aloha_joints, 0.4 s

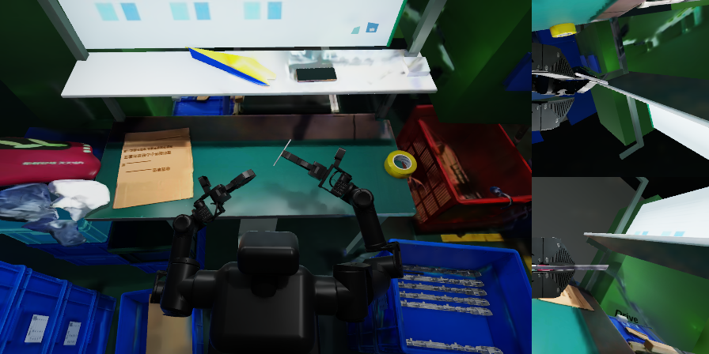R joints -21 -38 8 -104 -117 42 -2, 545 -70 229, 51 86 4, 41 -20 -89, 6. L joints -2 21 3 -109 111 49 -9, 465 66 201, 49 -82 31, -35 14 93, 27. Camera -126 -4 1182, 51 1 -86, 2 -100 0
[-0.036, 0.374, 0.048, -1.905, 1.944, 0.858, -0.151, 0.25, -0.374, -0.666, 0.147, -1.810, -2.037, 0.732, -0.035, 0.05]

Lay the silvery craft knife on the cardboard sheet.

[-0.036, 0.374, 0.048, -1.905, 1.944, 0.858, -0.151, 0.24, -0.491, -0.689, 0.335, -1.812, -2.217, 0.786, -0.130, 0.00]
